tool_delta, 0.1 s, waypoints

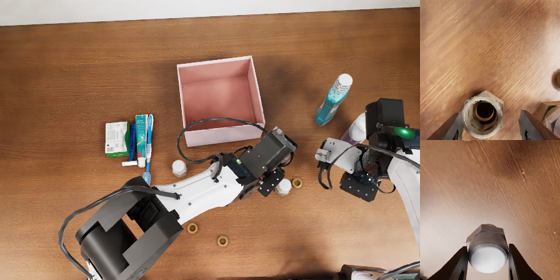R 288 790 219, 1 100 1, 46 -1 89, 30. L 117 856 272, 35 87 36, 72 0 -70, 43. Camera 894, -2 93 37, 100 2 0

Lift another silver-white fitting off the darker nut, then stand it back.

R500501500500500500488 L508499478500501499501
